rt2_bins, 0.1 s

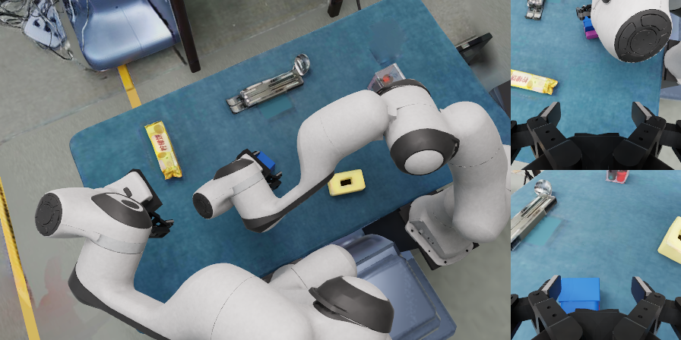R 358 157 113, 26 -69 -68, -94 -34 -2, 85. L 316 475 334, 6 -37 -93, -99 -16 1, 85. Camera 52 346 1253, 26 -12 -96, -44 -90 0

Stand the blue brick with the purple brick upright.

0 128 133 126 125 128 129 0 128 128 128 128 128 128 0
